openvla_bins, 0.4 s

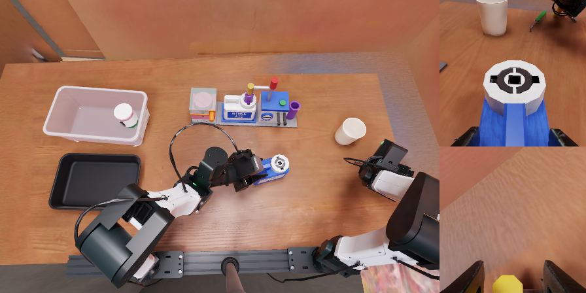R 580 116 751, 87 24 43, -33 93 15, 39. L 123 64 719, 91 -12 39, 26 90 -34, 45. Camera 801, -1 -35 -94

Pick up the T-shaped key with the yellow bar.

128 129 128 128 128 128 106 128 128 128 128 128 128 121
